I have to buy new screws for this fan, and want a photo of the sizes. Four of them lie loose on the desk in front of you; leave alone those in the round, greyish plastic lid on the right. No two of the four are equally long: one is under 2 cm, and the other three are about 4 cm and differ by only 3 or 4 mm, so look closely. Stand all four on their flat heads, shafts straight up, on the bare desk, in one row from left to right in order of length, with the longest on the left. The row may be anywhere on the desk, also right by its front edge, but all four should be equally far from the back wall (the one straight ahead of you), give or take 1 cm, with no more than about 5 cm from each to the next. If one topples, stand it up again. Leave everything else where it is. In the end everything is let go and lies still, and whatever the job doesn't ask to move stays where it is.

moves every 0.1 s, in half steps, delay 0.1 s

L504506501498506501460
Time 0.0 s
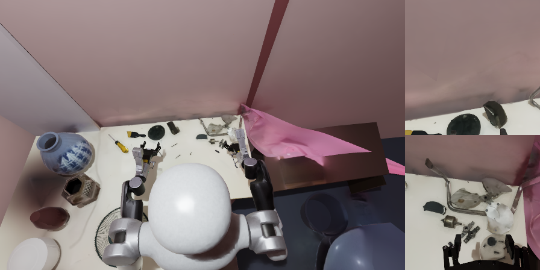C564 R539765372482559579597498524070e577753250 L429759365508525596600499492069e422751224

L507510504496512501460
L517524514487530502470
L528538519479546506488
L529548528477560514500
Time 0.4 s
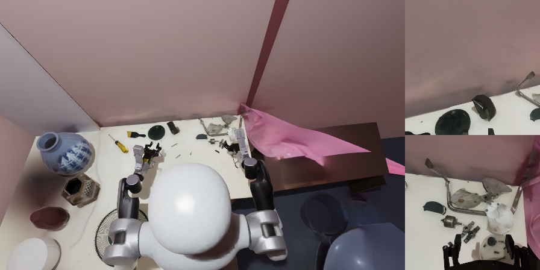C564 R539765372482559579597498524070e577753250 L434765367528535589595498470029e413749231

L537554530476568516500
L532556533477568520500
L529556534478568523500
L522556532485554521500
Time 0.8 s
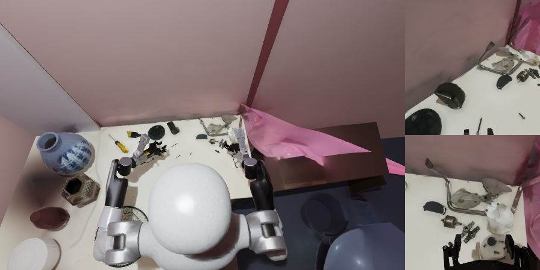C564 R539765372482559579597498524070e577753250 L444778370562554557568498427029e396743252

L514552529492540519500
L512550514495522509500
L505540512499508504500
L501532502
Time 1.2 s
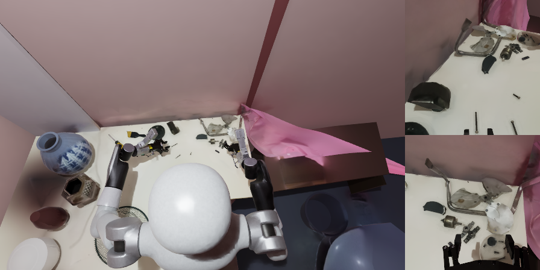C564 R539765372482559579597498524070e577753250 L446789374567561543554501416029e394739267

L504516501
L502506501
hold
hold
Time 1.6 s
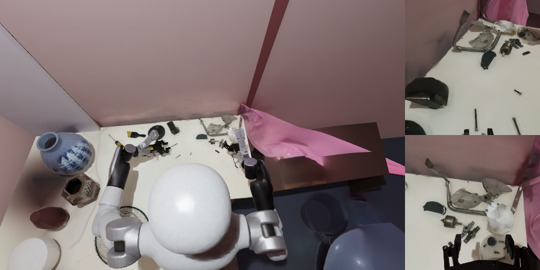C564 R539765372482559579597498524070e577753250 L446791374567561542553500415029e395739269

hold
L505500504
L508502507
L521510515
L529518521
L537522524
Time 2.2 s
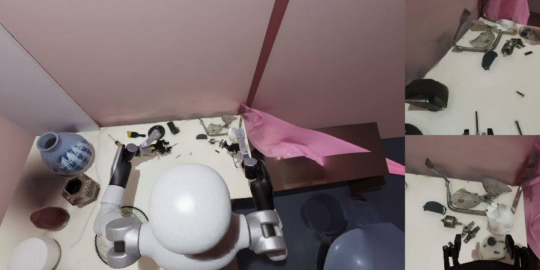C564 R539765372482559579597498524070e577753250 L449793376567562542553501415029e398740271

L537526524501498498500
L526522516
L516518509
L506512506500500500487
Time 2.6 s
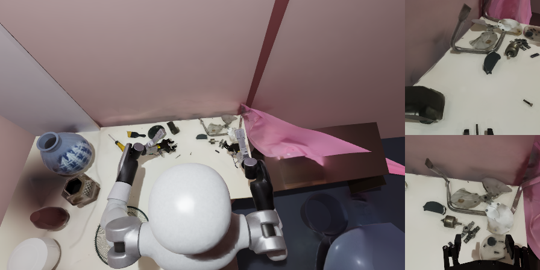C564 R539765372482559579597498524070e577753250 L454798379567561543554500416029e402741274

L503510503500500500487
L499508502500500500491
L500508500
L500508500
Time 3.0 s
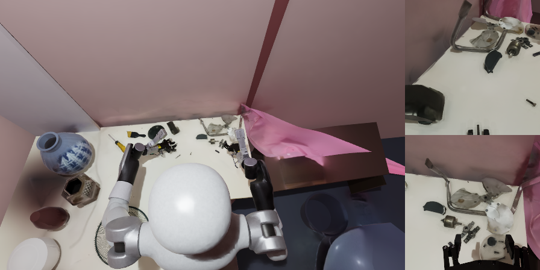C564 R539765372482559579597498524070e577753250 L455799380567561543554501416016e403741275

L500508500
L501508498
L499508496
L499508496
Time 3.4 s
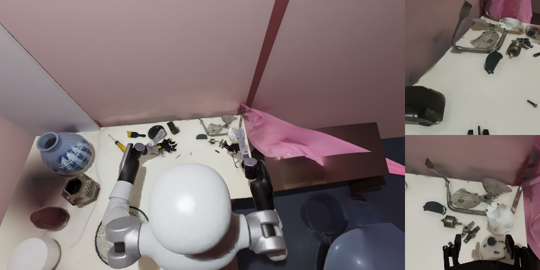C564 R539765372482559579597498524070e577753250 L455799380567560543554501416015e403741276

L499508496
L499508496
L499508496
L499508496
L499508496
L499506496
L499506496
L499508496
L499508496
L499506496
L499506496498500501494
L499508496498500501494
L499506496498500501492
L499506496498500501494
L499506496500500500495
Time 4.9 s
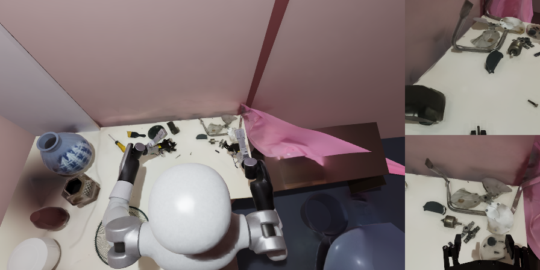C564 R539765372482559579597498524070e577753250 L455800380566561543554500416004e403741276

L501504496
L501504496
L499504496
L499500496498500499504
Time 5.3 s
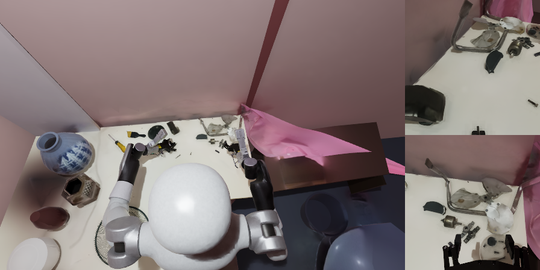C564 R539765372482559579597498524070e577753250 L455800380567561544554501416004e403741275

L499494496
L505478489498504499500
L510464482
L528462456502512501500
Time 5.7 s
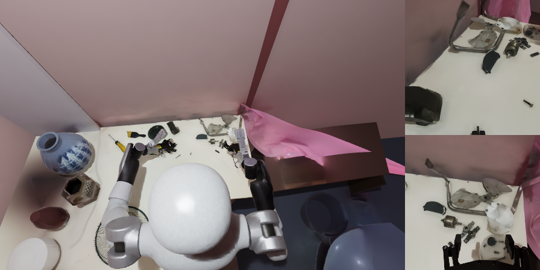C564 R539765372482559579597498524070e577753250 L456796378567561542553500415004e402742273

L545468428502520501500
L559482403500526500500
L568492389500528500500
L566506393500528500500
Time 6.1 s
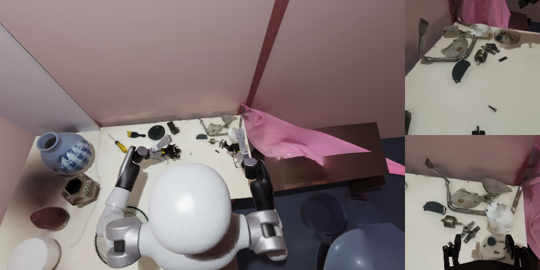C564 R539765372482559579597498524070e577753250 L468792360573561531538501408004e398742266

L559512403498526499500
L540522433498518499500
L525528460501510498500
L512524483
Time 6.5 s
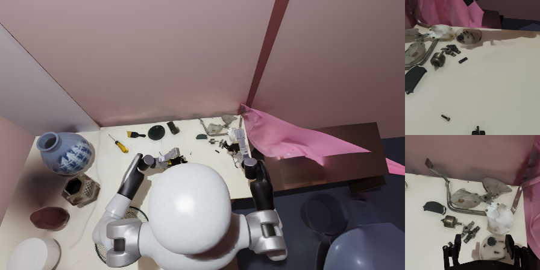C564 R539765372482559579597498524070e577753250 L476797346576561520525500403004e398743261

L504518493
L500508500
hold
L502498501500500500514
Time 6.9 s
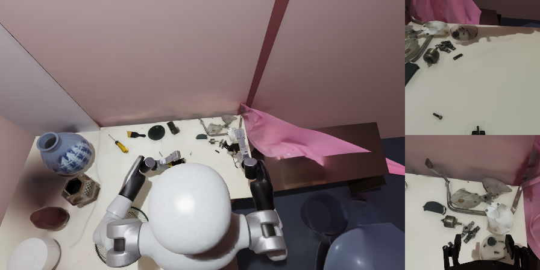C564 R539765372482559579597498524070e577753250 L477799345576561520525500403004e398744260

L502498501500500500512
L502496501500500500508
hold
hold
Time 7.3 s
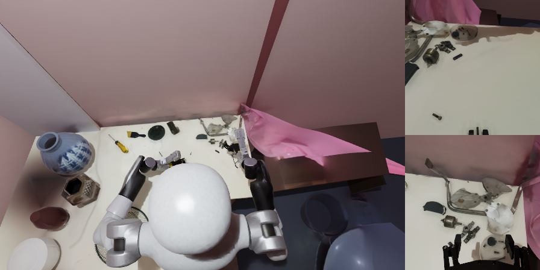C564 R539765372482559579597498524070e577753250 L477799345576561520525500403014e398744260

hold
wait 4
R492504498500494500460 L499494502
R485508493500488500460 L498490501
R463522484500472500469 L494478500
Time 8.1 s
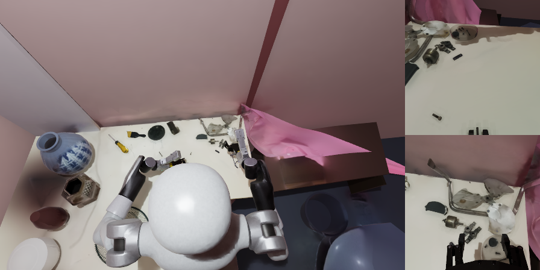C564 R537765372478558578596498528039e581751251 L477799345576562520525500403014e398744260

R444534477500456500488 L492468500
R431548466499440498500e602438529 L489462501502496499500
R420554461499430496500e593434552 L488460498500492500500
R418556460500426494500 L474466496499472502500
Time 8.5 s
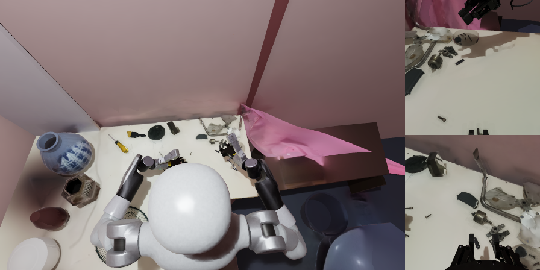C564 R520773365447557562576499565028e594743256 L475791345576562522528500404014e396743256

R413554463501426496500 L463470497499454502500
R414550467502428499500 L450488485498436501514
R413548469502428501500 L442498484498424501514
R410546472502428501500 L443504476494422500509
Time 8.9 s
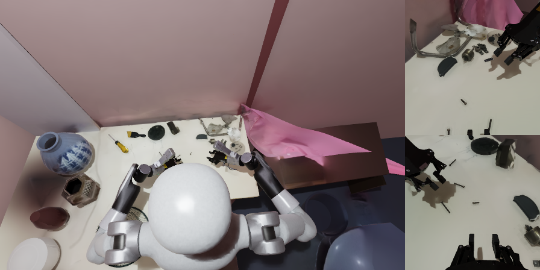C564 R501785355422557525530499595028e596738273 L464787346556563553567502426025e400745240

R406544473502428501500 L444502479494420498500
R417534479502438501500 L451502481495428496500
R428526484502448501500 L462504482495438496500
R450516491500466500500 L476502490497460497500
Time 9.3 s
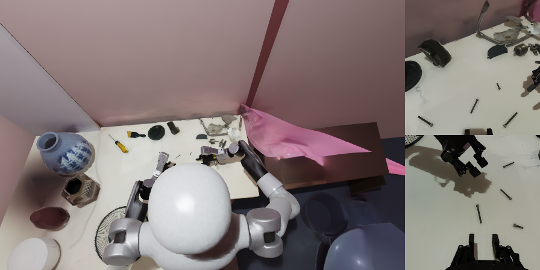C564 R485794348419557487484499599028e584739290 L452788344521566572595502470027e416749222

R469508499500482500500 L492500493499480496500
R487502500502492501500e491488522 L492500498500490500500
R496500501e502490513
R503502503
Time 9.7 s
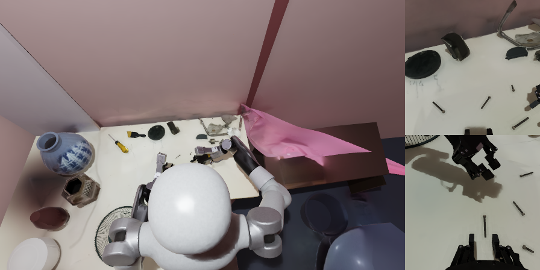C564 R481794347420557481476498597028e578739297 L451788343515566574598501479027e425750218

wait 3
R496502501
R490502499
R472508496
R459512496
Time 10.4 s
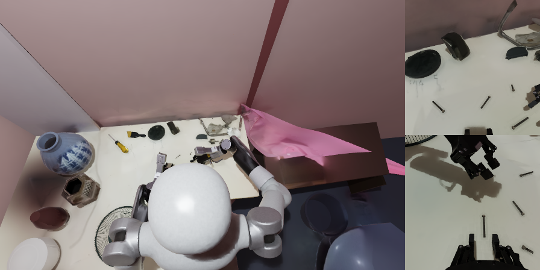C564 R479796347420557481476498597028e577738298 L451788343515566574598500479027e425750218

R462514495e478496516
R470512495e482494517
R486514498501498498487
R492512498500498500487
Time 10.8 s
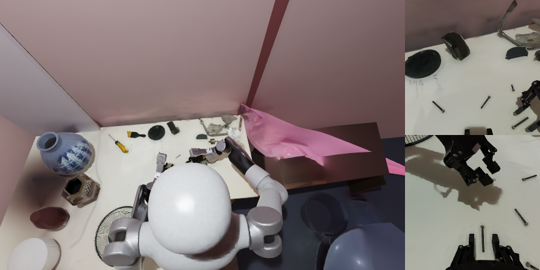C564 R473798346420557481476498597024e574739300 L451788343515566574598500479027e425750218

R498512499500500500491
R500510500
R498508499
R499508498
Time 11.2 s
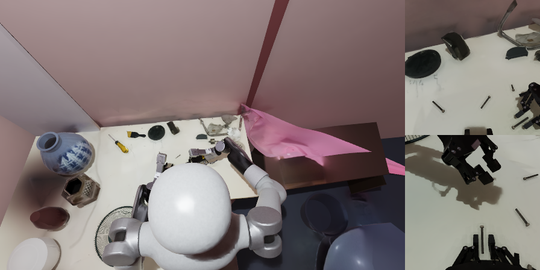C564 R473800347420557481475498597015e573739300 L451788343515566574598500479027e425750218

R501508496
R503508497e502494507
R503508497e502494507
R505508497
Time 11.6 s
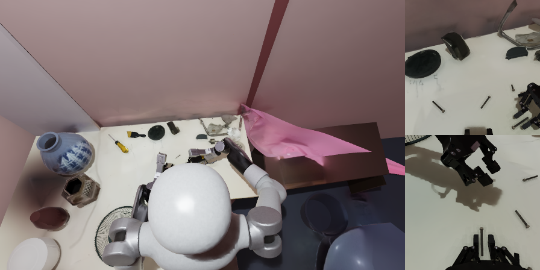C564 R472800347420556481475497597015e573738300 L451788343515566574598500479027e425750218

R505508497
R505508497
R505508497
R505508497
R505506497
R505506497
R505508497
R505508497
R505508497
R505506497498500499494
R505506497498500499494
R505506497499500498492
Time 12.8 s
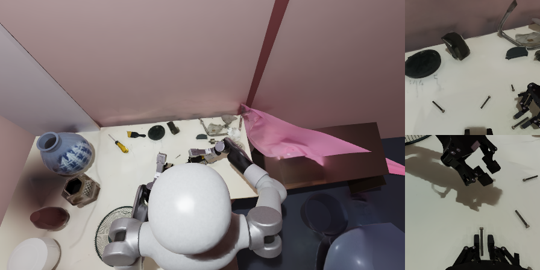C564 R472800347419556481476498597010e573738301 L451788343515566574598500479027e425750218

R503506497499500498494
R503506497499500498495
R503504497
R503504497
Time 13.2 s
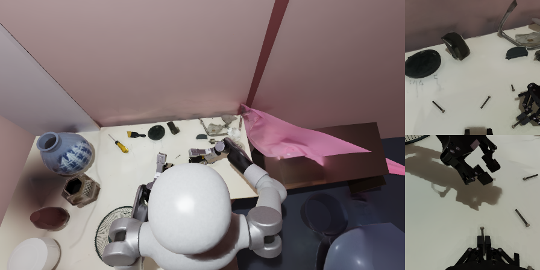C564 R472800347420557481476498597003e573738301 L451788343515566574598500479027e425750218

R503504497
R503498497498498499504
R503490497
R500474500
